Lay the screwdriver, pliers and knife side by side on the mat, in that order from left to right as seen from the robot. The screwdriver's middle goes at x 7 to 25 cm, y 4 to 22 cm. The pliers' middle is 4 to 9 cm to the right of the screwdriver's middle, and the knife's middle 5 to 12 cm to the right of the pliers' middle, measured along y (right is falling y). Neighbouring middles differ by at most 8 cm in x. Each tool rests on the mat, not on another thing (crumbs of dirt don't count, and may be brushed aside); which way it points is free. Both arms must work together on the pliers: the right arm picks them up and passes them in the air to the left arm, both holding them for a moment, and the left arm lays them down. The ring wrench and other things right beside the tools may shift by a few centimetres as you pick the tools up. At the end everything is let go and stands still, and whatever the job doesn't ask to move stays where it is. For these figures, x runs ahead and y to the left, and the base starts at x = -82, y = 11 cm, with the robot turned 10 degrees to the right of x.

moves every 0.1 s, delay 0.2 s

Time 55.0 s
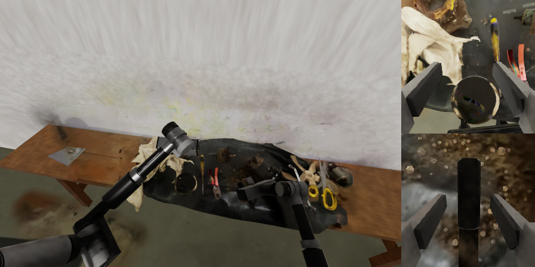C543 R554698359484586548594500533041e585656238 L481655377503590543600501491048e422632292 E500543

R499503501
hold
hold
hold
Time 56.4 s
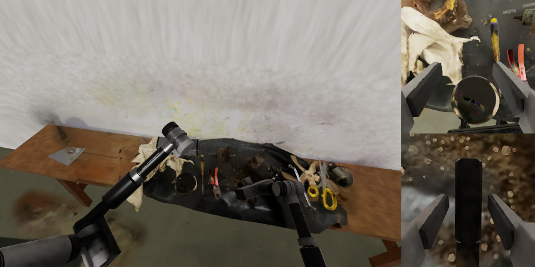C543 R554701361484586548594499533032e585655240 L481655377503590543600501491048e422632292 E500543

R500500500500500500487
R500500500500500500487
R500500500500500500494
R500500500500500500494
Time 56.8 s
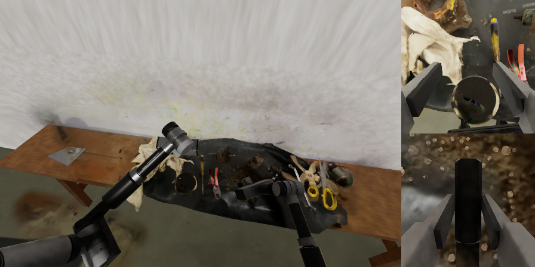C543 R554701361484586548594499533023e585655240 L481655377503590543600501491048e422632292 E500543

R500494500500500500494
R500488500500500500504
R500491501
R497491502501501500500
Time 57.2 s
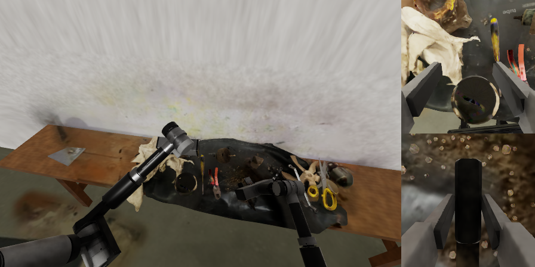C543 R554700360484587547594499534024e585655240 L481655377503590543600501491048e422632292 E500543

R495489503500503500500
R493487504500503501500
R495491503
R495497503500504500500
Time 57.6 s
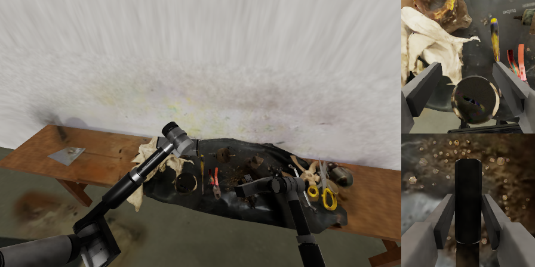C543 R553696361485587548595499531024e583655241 L481655377503590543600501491048e422632292 E500543

R493499504500507500500
R490498504500506500500
R492499503500506500500e497499505
R493499503500505500500e501500505
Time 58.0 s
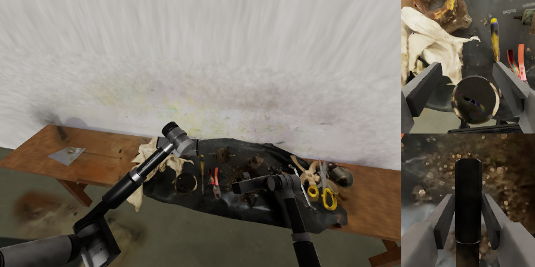C543 R550693363489586549597499524024e579654242 L481655377503590543600501491048e422632292 E500543

R493499503500504500500
R496499502
R496499502500502500500
R496500503500503500500e504501504
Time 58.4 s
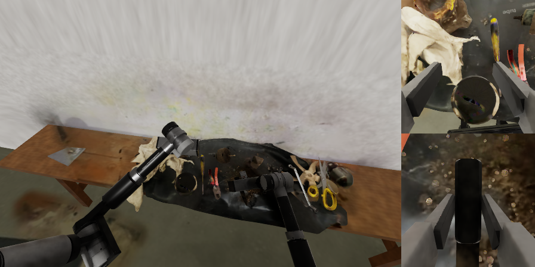C543 R548693364492586550598499517024e577654244 L481655377503590543600501491048e422632292 E500543

R495500502500503500500e505501505
R497500502501503500500
R497500502
R497500502500502500500
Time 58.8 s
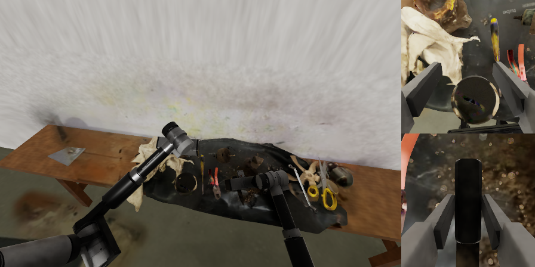C543 R545693365494586550599499513024e577653246 L481655377503590543600501491048e422632292 E500543

R497500502500503500500
R496500502500503500500e505500507
R496500502e507501508
R498500503500502499500
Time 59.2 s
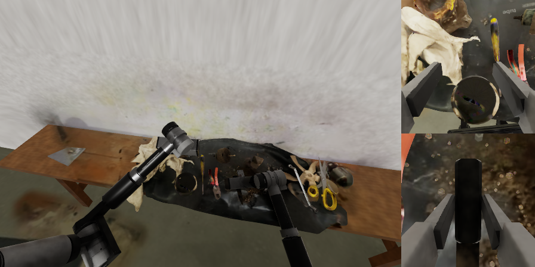C543 R544693365496586551600500509024e576653246 L481655377503590543600501491048e422632292 E500543

R497500502500503500500
R496500502500503500500
R496500502500503500500e504500506
R498500501e507501505
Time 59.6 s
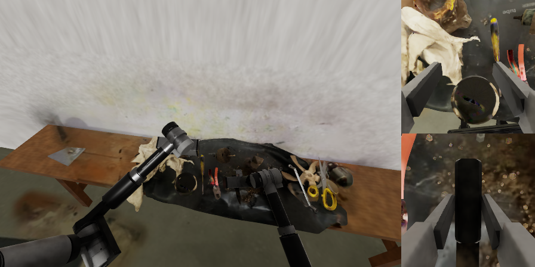C543 R544693366498586551600499505024e576653248 L481655377503590543600501491048e422632292 E500543

hold
hold
hold
hold
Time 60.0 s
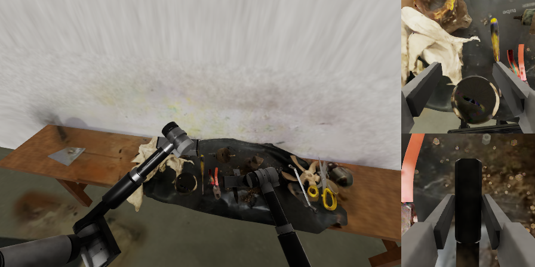C543 R541693366499586551600499504024e577653249 L481655377503590543600501491048e422632292 E500543

hold
R500505500
R500511500
R500513499
R500513499
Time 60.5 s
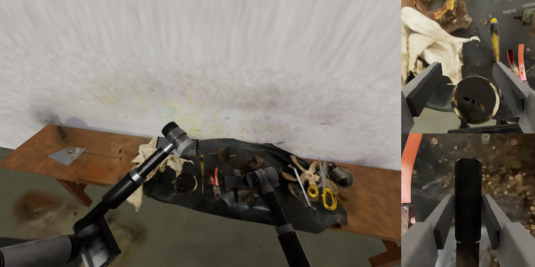C543 R542694367499586551600499504024e577653249 L481655377503590543600501491048e422632292 E500543

R500510499e509502501
R500508499e510502502
R501505500500500500514
R500501500500500500511
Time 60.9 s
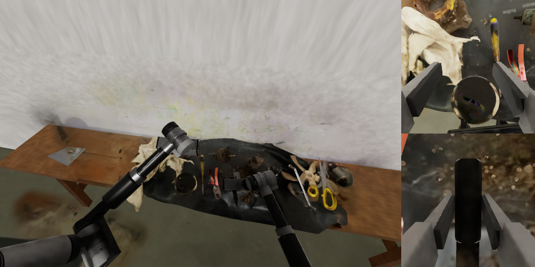C543 R542699366499586551600499503024e579653249 L481655377503590543600501491048e422632292 E500543

hold
hold
hold
hold
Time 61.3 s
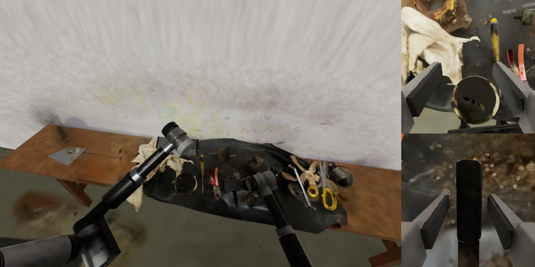C543 R542699366499586551600499503035e580653249 L481655377503590543600501491048e422632292 E500543

R500494500
R500488500
R500487501
R500487501
R500486500
R500485500
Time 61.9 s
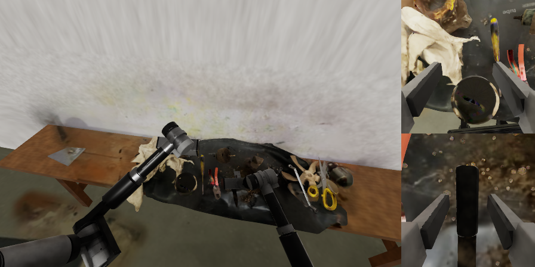C543 R542696366499586550600499503035e580653250 L481655377503590543600501491048e422632292 E500543

R500486501e505500507
R500486501e506500508
R501490501
R500490501
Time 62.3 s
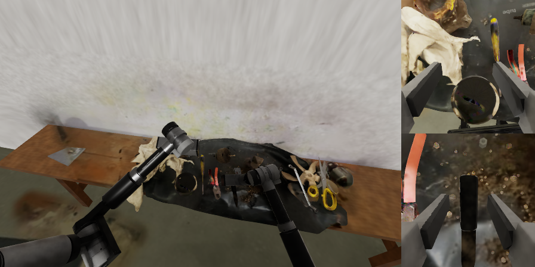C543 R542690366499586550600499503035e580653252 L481655377503590543600501491048e422632292 E500543

R500488500
R500486500
R500486500
R500485501
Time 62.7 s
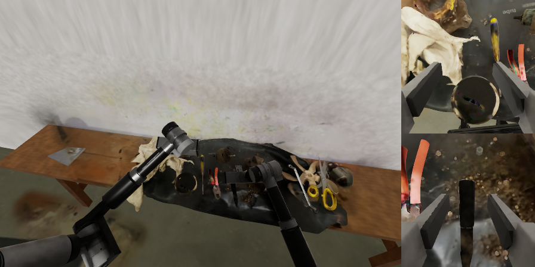C543 R543685366499586550600499503035e580652254 L481655377503590543600501491048e422632292 E500543

R499490501
R499496501e505500504
Re506501503
hold
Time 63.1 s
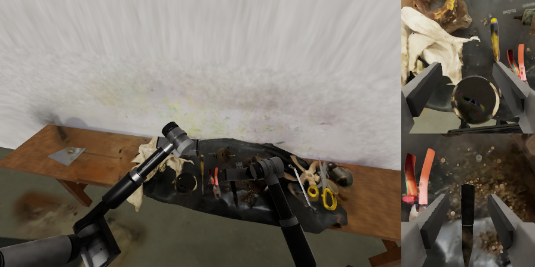C543 R542680366499586551600499503035e580652256 L481655377503590543600501491048e422632292 E500543

hold
hold
hold
hold
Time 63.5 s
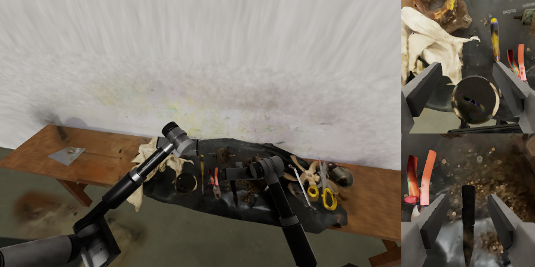C543 R542680366499586551600500503035e580652256 L481655377503590543600501491048e422632292 E500543

hold
hold
hold
hold
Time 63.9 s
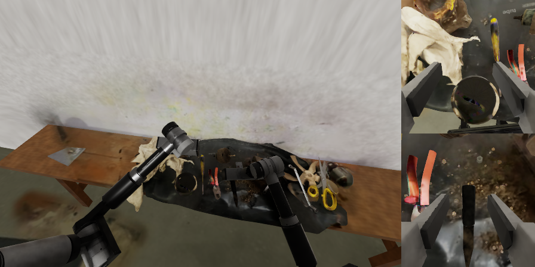C543 R542680366499586551600500503035e580652256 L481655377503590543600501491048e422632292 E500543

hold
hold
hold
hold
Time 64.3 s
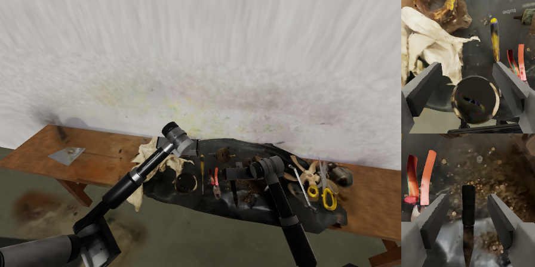C543 R542680366499586551600499503035e580652256 L481655377503590543600501491048e422632292 E500543

done
